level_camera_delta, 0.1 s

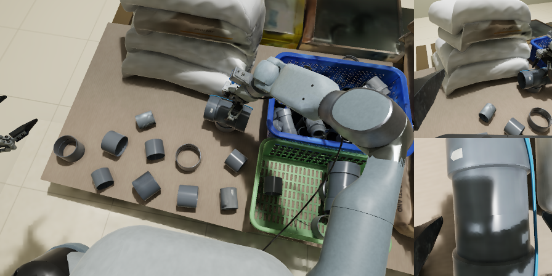R 88 908 480, -32 94 11, 36 1 93, 101. L -410 502 269, 54 27 80, 83 -1 -56, 101. Camera 1026, 0 93 37, 100 0 0

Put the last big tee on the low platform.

R513447488503503503501
